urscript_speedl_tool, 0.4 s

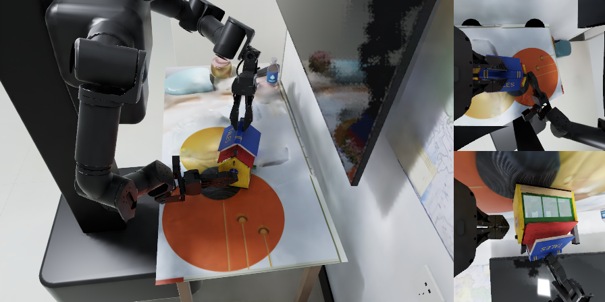R 24 932 788, 98 5 20, 7 -99 -9, 0. L 48 815 924, -8 91 -40, -98 0 19, 22. Camera 1032, 0 71 70, 100 0 0

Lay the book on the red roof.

speedl(in_tool([0.000, 0.000, 0.000, 0.00, 0.00, 0.00]), a=5) # right
rq_move(255) # right
speedl(in_tool([-0.013, 0.009, 0.041, 0.00, 0.01, -0.05]), a=5) # left
rq_move(255) # left
